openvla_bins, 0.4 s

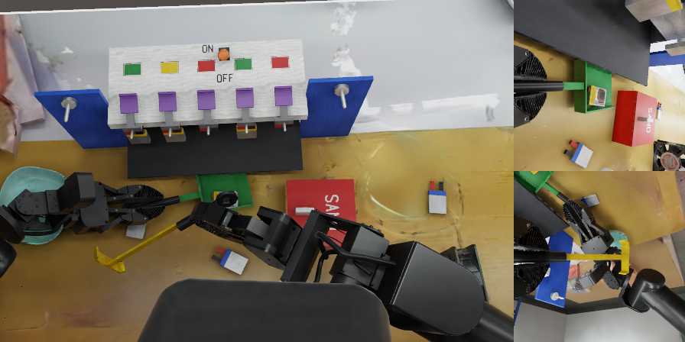R -77 65 820, -78 -19 60, -46 -48 -75, 14. L -189 61 1081, 80 -2 60, 22 94 -27, 14. Camera 1104, 0 -27 -96

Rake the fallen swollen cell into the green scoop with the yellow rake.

187 103 165 187 216 85 0 128 128 128 128 128 128 0
